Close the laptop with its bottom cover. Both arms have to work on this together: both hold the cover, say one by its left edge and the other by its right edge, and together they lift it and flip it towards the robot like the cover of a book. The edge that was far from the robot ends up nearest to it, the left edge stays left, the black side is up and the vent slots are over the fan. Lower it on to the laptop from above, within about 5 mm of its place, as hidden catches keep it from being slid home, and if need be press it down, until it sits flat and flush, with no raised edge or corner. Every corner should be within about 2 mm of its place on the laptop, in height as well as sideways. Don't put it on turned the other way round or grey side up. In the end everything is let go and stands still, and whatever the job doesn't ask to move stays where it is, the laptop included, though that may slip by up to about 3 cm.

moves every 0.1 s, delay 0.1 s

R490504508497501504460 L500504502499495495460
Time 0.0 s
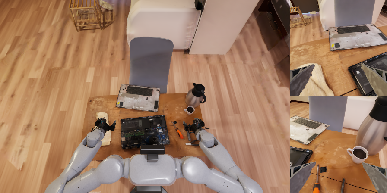C562 R581804361479558578596499527076e625737247 L434804362520559578597500475076e395742242

R480508516494501508460 L500507505498489490460
R473509522494500509460 L500510507498487488461
R472509524494500509470 L501511509498488487480e500514507
R471511523493500509482 L500512511497489488492e499514511
R471512524492499509493 L499511514498490488500
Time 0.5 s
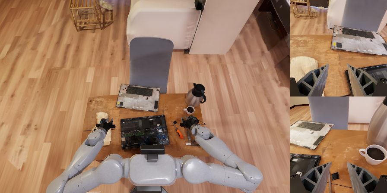C562 R570808370471562572596519522022e628734264 L434809365516558580598480494031e395745245

R478509518494499505500 L500508511499494492500
R479510517495499505500 L499510512498495493500
R475513518493500509500 L500512517498494491500
R477515517493499508500 L499512516498495493500
R477515518493500508500 L499513518498497493500
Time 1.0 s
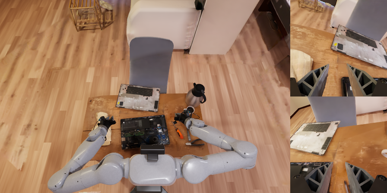C562 R559813379461565565592536518021e626727288 L434814372517558579593465506031e393748254

R475517519492501509500 L499514523498498492500
R477514516494500507500 L498512521498499494500
R477516516493500508500 L498511524499500495500
R476518518492501511500 L500514529499501494500
R480516515494500508500 L500512526499501495500
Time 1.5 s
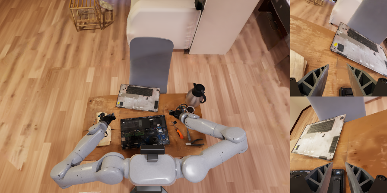C562 R548820388451565558584554510021e619727306 L434822382524559577588454508031e393753265

R481517513493500507500 L500510528499503495500
R478518515492501510500 L500513531499505495500
R480517515494501509500 L498513531500504496500
R482519513494501508500 L500513531500505496500
R482518513493501508500 L500514532499507496500
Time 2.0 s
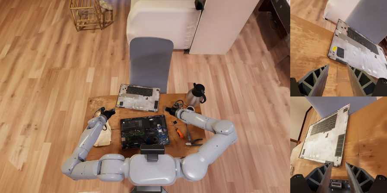C562 R539828395442563551574567501021e611733316 L435829395535559573585448502031e399766275

R483517512494500508500 L499512531500506497500
R488511507496500505500 L498506521500503499500
R492510505497501503500 L500506516500504499500
R492507506497501504500 L501507516500505499500
R492508505497500504500 L499507516500504499500
